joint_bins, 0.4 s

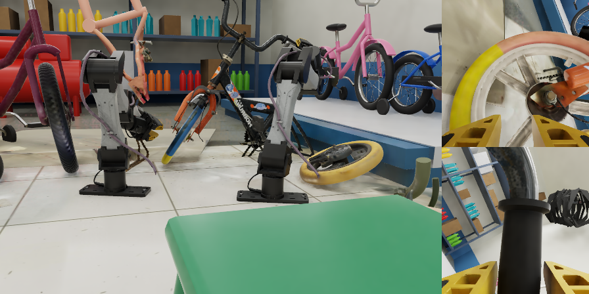R joints -21 115 89 71 -39 -42, 521 -320 449, 73 39 56, -36 -48 80, 35. L joints 11 65 20 20 39 -41, 322 187 134, 81 -48 -33, -4 -61 79, 23. Camera -1040 -187 361, 97 10 -20, 10 -99 1

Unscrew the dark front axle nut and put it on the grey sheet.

128 127 128 128 128 128 0 118 131 123 145 120 115 62
